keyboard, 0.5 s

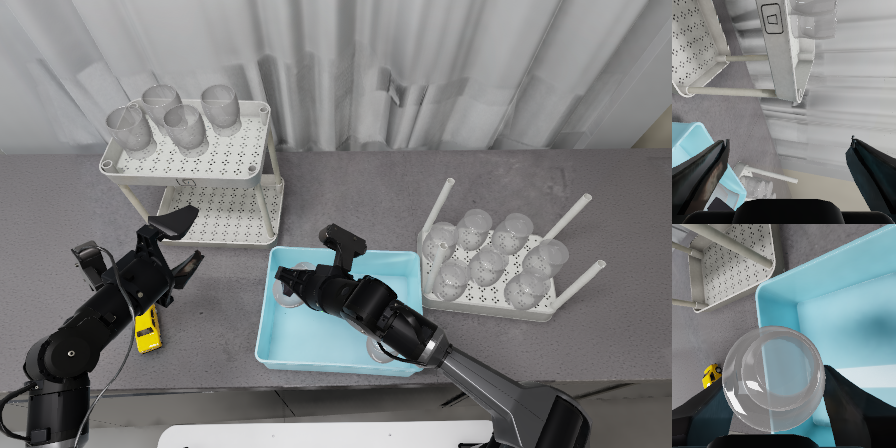R -64 678 280, -46 78 43, 81 57 -16, 63. L -223 542 309, 39 30 87, 14 -95 26, 93. Camera 852, 0 85 52, 100 0 0

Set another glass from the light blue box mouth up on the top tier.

R> a55 r43 w41 k3 e11 j42 x12 L> d1
